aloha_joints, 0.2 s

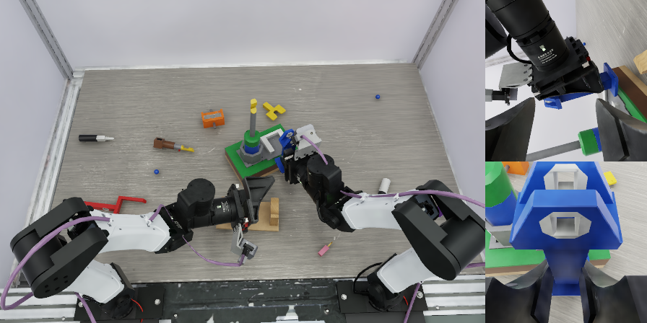R joints 36 86 24 45 14 4, 339 -108 97, 90 35 -27, 37 -93 0, 24. L joints -53 83 25 44 23 105, 217 -41 155, 22 -95 -23, 11 26 -96, 62. Camera -182 16 959, 51 -1 -86, -3 -100 -1
[-0.933, 1.448, 0.437, 0.761, 0.398, 1.839, 0.70, 0.622, 1.493, 0.424, 0.790, 0.240, 0.064, 0.27]

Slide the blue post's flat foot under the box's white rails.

[-0.933, 1.448, 0.437, 0.761, 0.398, 1.839, 0.70, 0.620, 1.496, 0.422, 0.792, 0.254, 0.065, 0.15]
